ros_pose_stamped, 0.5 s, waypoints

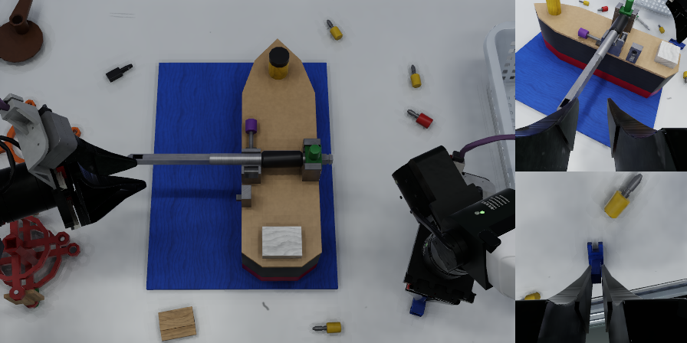R 178 -212 30, 14 -8 -99, -29 -96 3, 10. L 286 152 142, 42 -90 -13, -89 -44 13, 29. Camera 4 4 860, 37 0 -93, 2 -100 1
right_pose: {position: {x: 0.1782, y: -0.2123, z: 0.0296}, orientation: {x: 0.986, y: -0.146, z: 0.074, w: 0.028}}
right_gripper: {position: 0.0096}
left_pose: {position: {x: 0.2856, y: 0.1516, z: 0.1421}, orientation: {x: 0.660, y: -0.362, z: 0.533, w: 0.387}}
left_gripper: {position: 0.0286}

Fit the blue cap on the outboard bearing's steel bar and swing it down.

right_pose: {position: {x: 0.1997, y: -0.1963, z: 0.1174}, orientation: {x: 0.988, y: -0.107, z: 0.114, w: 0.009}}
right_gripper: {position: 0.0000}
left_pose: {position: {x: 0.2858, y: 0.1516, z: 0.1423}, orientation: {x: 0.659, y: -0.362, z: 0.533, w: 0.387}}
left_gripper: {position: 0.0292}
